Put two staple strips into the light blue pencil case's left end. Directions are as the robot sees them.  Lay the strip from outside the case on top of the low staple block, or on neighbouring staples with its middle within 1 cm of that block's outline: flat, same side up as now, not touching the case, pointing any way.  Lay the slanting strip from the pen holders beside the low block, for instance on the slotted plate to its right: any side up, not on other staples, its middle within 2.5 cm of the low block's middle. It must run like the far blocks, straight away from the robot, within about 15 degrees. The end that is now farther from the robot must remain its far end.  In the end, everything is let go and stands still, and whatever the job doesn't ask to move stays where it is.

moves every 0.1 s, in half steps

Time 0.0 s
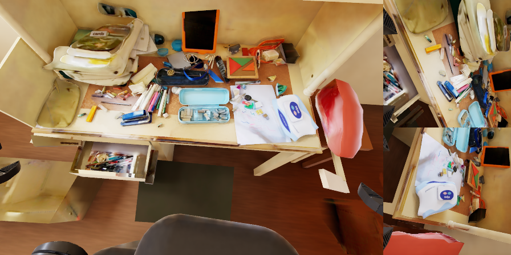C565 R621622268477559578596500528094e600625162 L376626286548559565583495444095e396628191

R494502504500500500460
R487504509498500500460
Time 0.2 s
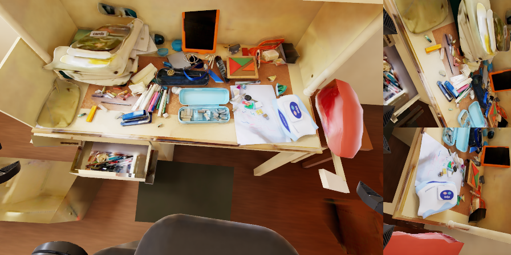C565 R621622269478559577596500528082e601626163 L376626286548559565583495444095e396628191

R456514529494496496461
R429522547490494495476
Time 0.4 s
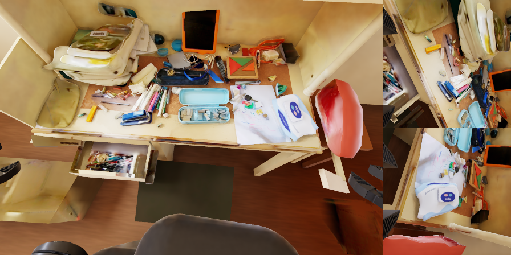C565 R616624272478562575596500528055e604626166 L376626286548559565583495444095e396628191

R400528562488492495492
R389528571485492493500
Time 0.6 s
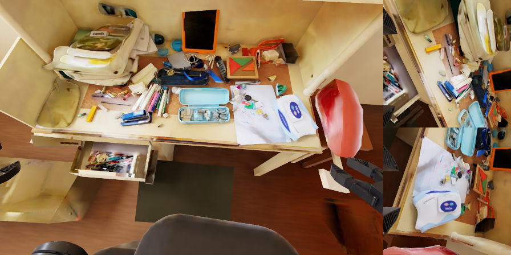C565 R606628278478566572595499530051e609626174 L376626286548559565583495444095e396628191

R383528573485488493500e611418586
R380532579481494491500e631368588
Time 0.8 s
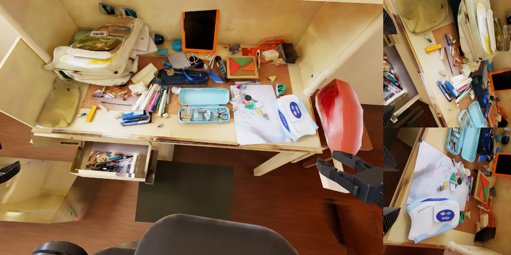C565 R601630284477567570595498533051e615622178 L376626286548559565583495444095e396628191

R348536588475492490500e647318615
R327542595471492490500e648268653
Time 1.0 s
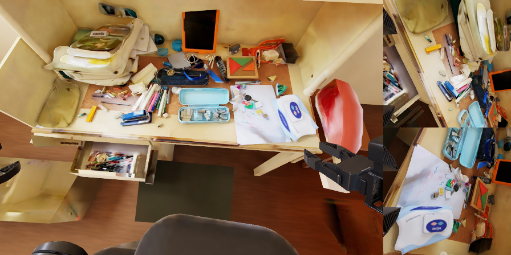C565 R591630291475568569592495538051e623613184 L376626286548559565583495444095e396628191

R319558594463498493500e629212697
R326578589455506491500e579160741
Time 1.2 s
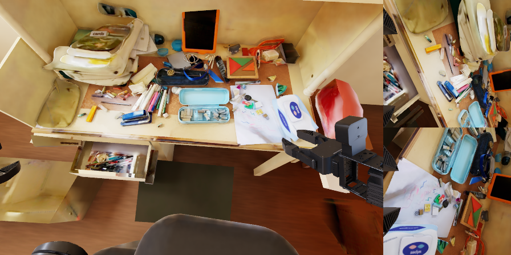C565 R575630300471570565590496544051e633594196 L376626286548559565583495444095e396628191

R352598581453510486500e493158777
R374600584456512481500e417214783
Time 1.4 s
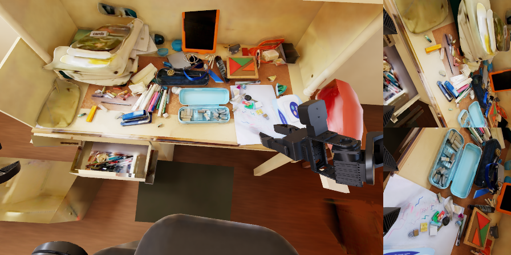C565 R562635306472578556590500544051e634570216 L376626286548559565583495444095e396628191

R383592591464508479500e362288771
R375582596472502480500e332370741
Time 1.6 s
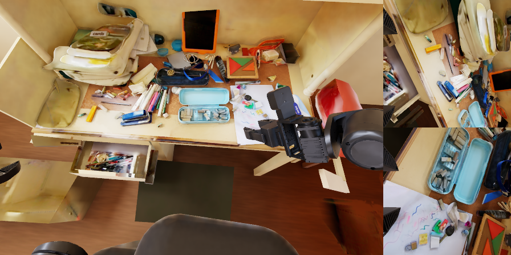C565 R552642314478585547591500542051e623552238 L376626286548559565583495444095e396628191

R367566592479494486500e329440698
R376548582483492491500
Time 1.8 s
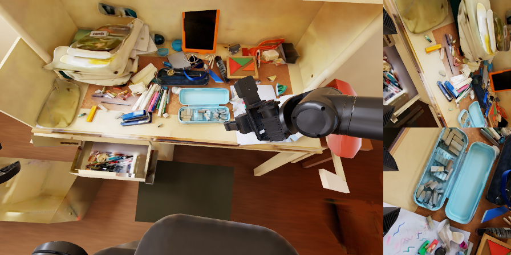C565 R538649323481590540590499544051e605546257 L376626286548559565583495444095e396628191

R395546574485494493500
R399552572485494493500
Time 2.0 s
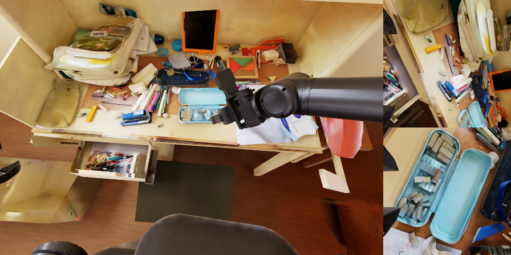C565 R527654330483592534588499547051e591548267 L376626286548559565583495444095e396628191

R426554554490496495500
R447548540494498498500e437554541
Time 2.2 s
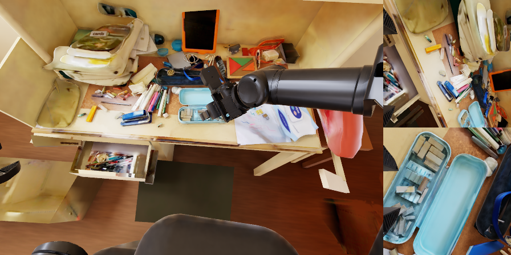C565 R520659335484594531588499548051e581552273 L376626286548559565583495444095e396628191

R477534518e478544522
R488516507
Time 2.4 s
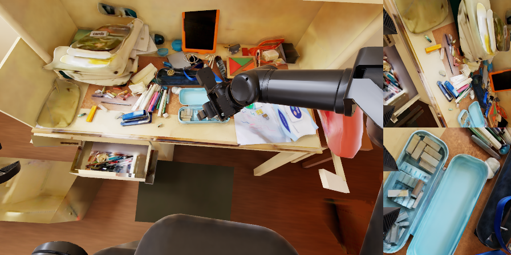C565 R518662336484594530588500548051e579556275 L376626286548559565583495444095e396628191

R498504504
hold
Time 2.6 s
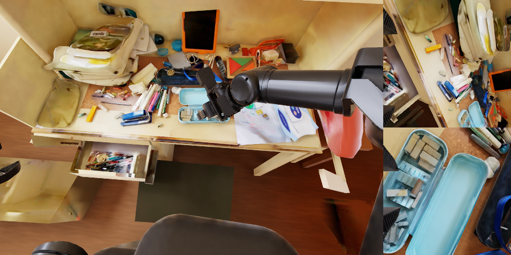C565 R518662337484594530588500548051e579556275 L376626286548559565583495444095e396628191

hold
hold
hold
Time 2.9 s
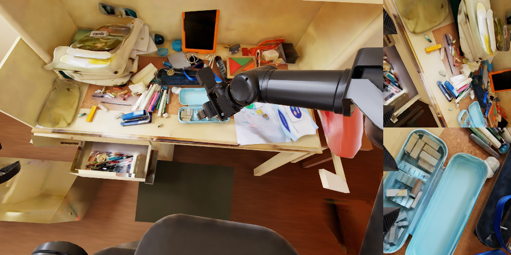C565 R518662337484594530588500548051e579556275 L376626286548559565583495444095e396628191

R498504502500500500472
R500508502500500500472
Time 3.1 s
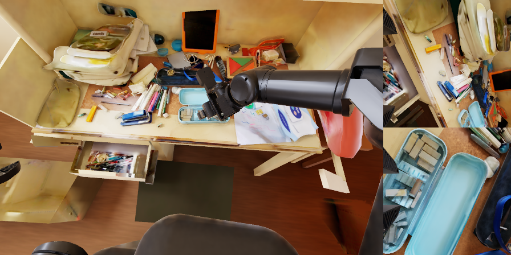C565 R518663337484594530588500548037e579556276 L376626286548559565583495444095e396628191

R502518506500500500479
R503528512500500500493
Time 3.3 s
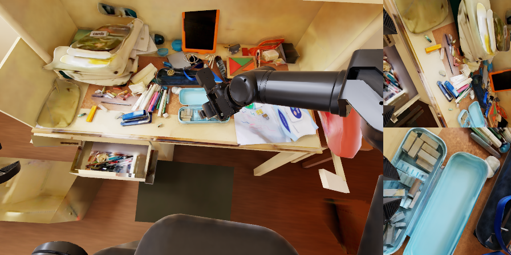C565 R518665338483594530588500548024e579558276 L376626286548559565583495444095e396628191

R505532510e505538508
R504530506e510538505
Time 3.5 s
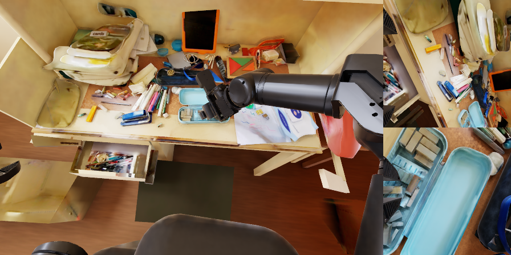C565 R518668339484594530587499548024e579561277 L376626286548559565583495444095e396628191

R500520502
R500514500
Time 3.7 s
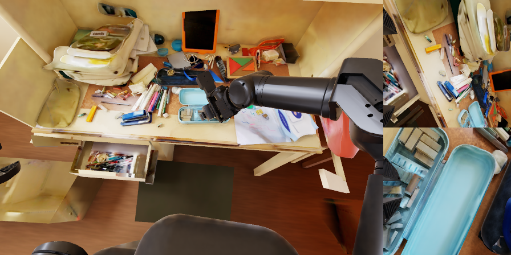C565 R519670339484594530588500548024e579563277 L376626286548559565583495444095e396628191

R500508502
R500506500
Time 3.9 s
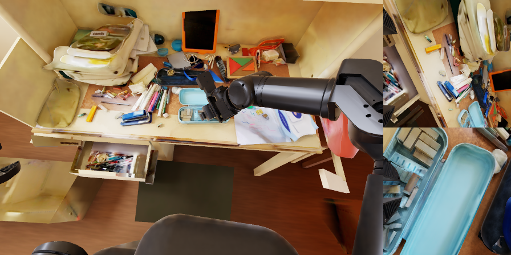C565 R519670339484594530588500548024e579564277 L376626286548559565583495444095e396628191

Re508514499
Re508512499
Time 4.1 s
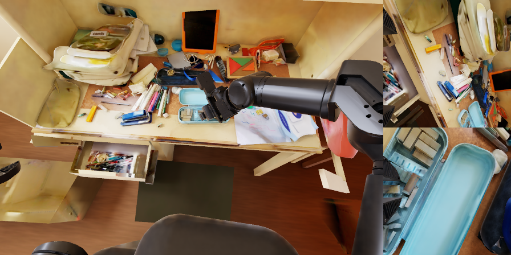C565 R518670339484594530588500548024e580565277 L376626286548559565583495444095e396628191

hold
hold
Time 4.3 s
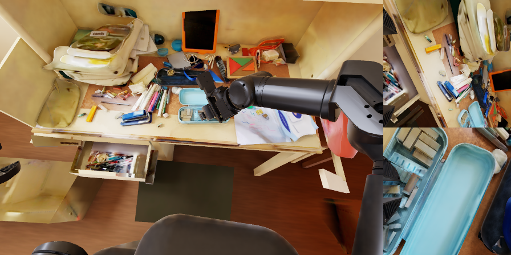C565 R518670339484594530588500548024e580565277 L376626286548559565583495444095e396628191

hold
R500500498500500500485
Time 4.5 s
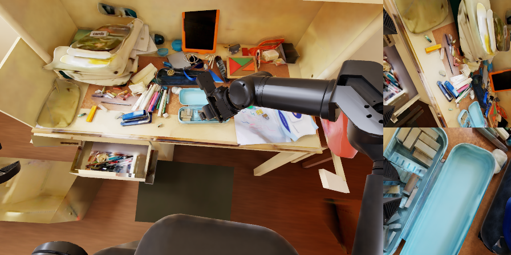C565 R518670339484594530588500548022e580565277 L376626286548559565583495444095e396628191

R500500500500500500485
R500502500500500500489
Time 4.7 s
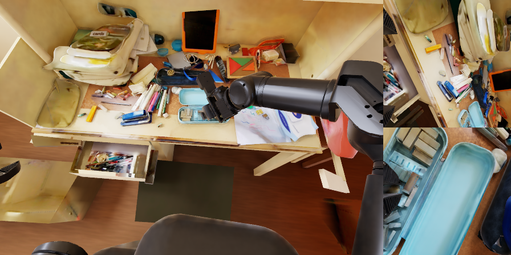C565 R519670339484594530588500548012e580565277 L376626286548559565583495444095e396628191

R500502498
R500498498
R500494498e510510499
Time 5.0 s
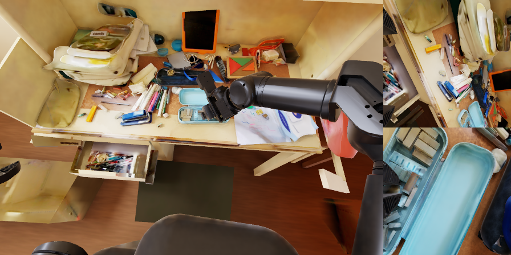C565 R519670339484594530588500548011e580566277 L376626286548559565583495444095e396628191

R500482498e514506497
R498470500
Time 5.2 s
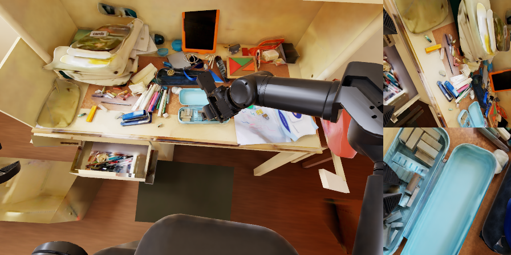C565 R519669338484594529588500548011e581566277 L376626286548559565583495444095e396628191

R488472507502510500500
R483478509502520500500
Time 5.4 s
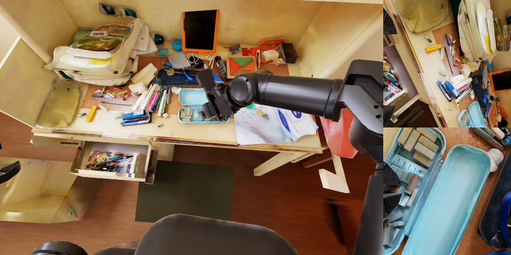C565 R518667339486594530590500543011e581566277 L376626286548559565583495444095e396628191

R467488511502538502500
R457494513502556500500
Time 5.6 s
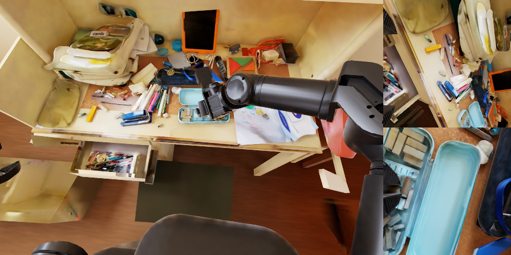C565 R515666340492594533596499527011e579567278 L376626286548559565583495444095e396628191

R450500508500556500500
R452498508500552502500e469552510
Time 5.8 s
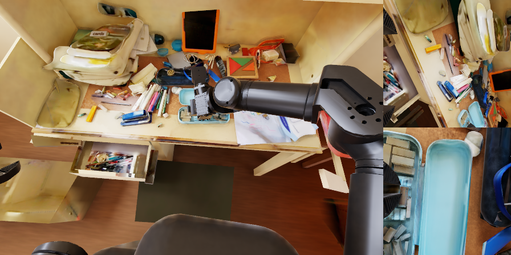C565 R510666341499594534600499506011e575571279 L376626286548559565583495444095e396628191

R473498508500534502500e486550505
R480502502498516504500
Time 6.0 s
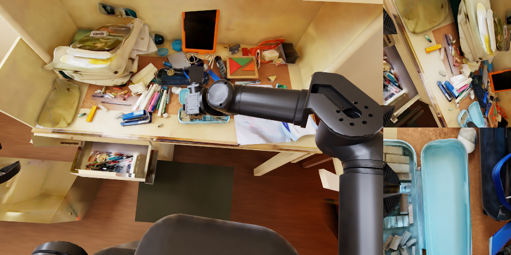C565 R507667341502594533600499497011e573576280 L376626286548559565583495444095e396628191

R492498505502508502500
R496496504
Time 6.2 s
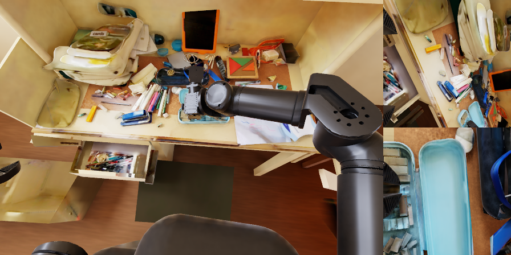C565 R507667341502594534600500494011e573576280 L376626286548559565583495444095e396628191

R500496502
R500494504e504512500
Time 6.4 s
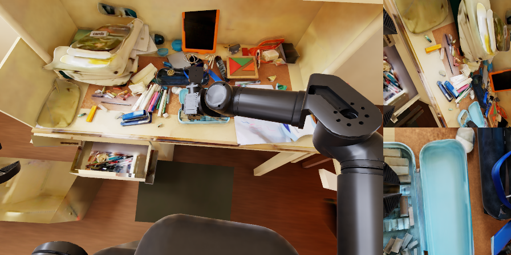C565 R507667341502594534600500495011e573577280 L376626286548559565583495444095e396628191

R500494504e504512500
R500496502
